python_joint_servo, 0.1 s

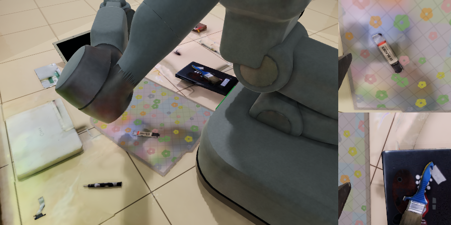R joints -20 20 -33 119 134 -41 60, 375 -242 298, 17 12 -98, 7 -99 -11, 101. L joints 32 -44 24 -107 -136 42 -84, 367 176 216, 3 -4 -100, -1 -100 4, 101. Camera -158 628 775, 41 -56 -72, -81 -59 0
right.servo_j([-0.343, 0.357, -0.584, 2.071, 2.341, -0.721, 1.052])
right.gripper.move(0.101)
left.servo_j([0.559, -0.766, 0.419, -1.869, -2.378, 0.727, -1.464])
left.gripper.move(0.101)

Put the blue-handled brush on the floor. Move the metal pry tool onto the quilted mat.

right.servo_j([0.141, 0.341, -1.014, 2.029, 2.716, -0.725, 1.275])
left.servo_j([0.476, -0.761, 0.479, -1.831, -2.456, 0.719, -1.514])
